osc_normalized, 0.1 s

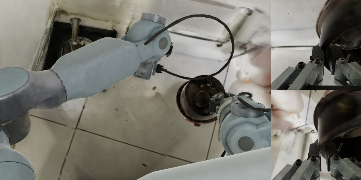R 292 -212 237, 46 -16 -88, 21 97 -7, 8. L 494 -97 103, 26 -20 -95, 47 88 -6, 8. Camera 105 53 1209, 24 -5 -97, -20 -98 0

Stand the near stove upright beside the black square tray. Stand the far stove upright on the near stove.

[0.000, 0.000, 0.000, 0.000, 0.000, 0.000, 1.00, -0.001, -0.001, -0.014, 0.002, 0.003, -0.004, 1.00]
